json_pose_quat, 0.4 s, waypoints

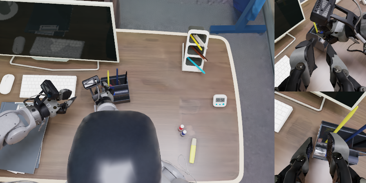R 487 129 183, 80 27 -53, 39 -91 14, 25. L 395 224 303, 62 -69 -37, -75 -66 0, 15. Camera 52 -50 1263, 36 1 -93, 3 -100 0
{"right": {"position": [0.487, 0.129, 0.183], "rotation": [0.038, -0.851, -0.209, -0.481], "gripper": 0.025}, "left": {"position": [0.395, 0.224, 0.303], "rotation": [0.227, 0.756, -0.341, 0.511], "gripper": 0.015}}

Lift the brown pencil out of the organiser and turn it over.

{"right": {"position": [0.497, 0.132, 0.178], "rotation": [0.034, -0.850, -0.211, -0.482]}, "left": {"gripper": 0.016}}
